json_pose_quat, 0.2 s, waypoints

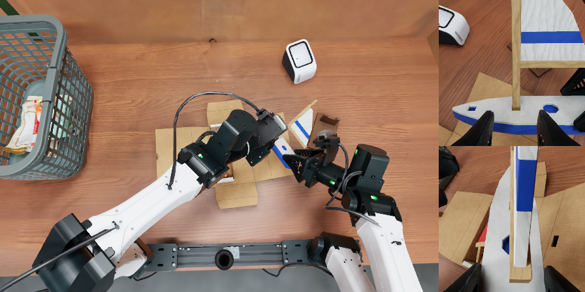R 249 -170 145, 59 67 -46, 43 -74 -52, 44. L 290 -104 199, 44 -73 -53, -86 -51 -2, 30. Camera 60 30 793, 33 -1 -95, -3 -100 0
{"right": {"position": [0.249, -0.170, 0.145], "rotation": [0.352, -0.848, -0.093, -0.385], "gripper": 0.044}, "left": {"position": [0.290, -0.104, 0.199], "rotation": [0.233, 0.756, -0.439, 0.426], "gripper": 0.030}}

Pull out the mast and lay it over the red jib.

{"right": {"gripper": 0.000}, "left": {"position": [0.295, -0.115, 0.189], "rotation": [0.235, 0.760, -0.433, 0.423]}}
